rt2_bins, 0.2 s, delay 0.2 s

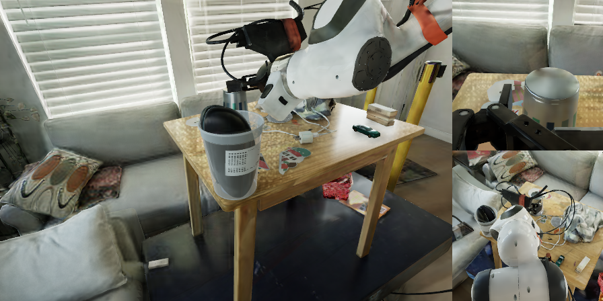R 627 171 145, 96 -17 -23, -17 -99 0, 88. Camera 163 590 284, 70 -53 -48, -63 -78 -7

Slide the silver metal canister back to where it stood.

1 128 128 128 128 128 128 0
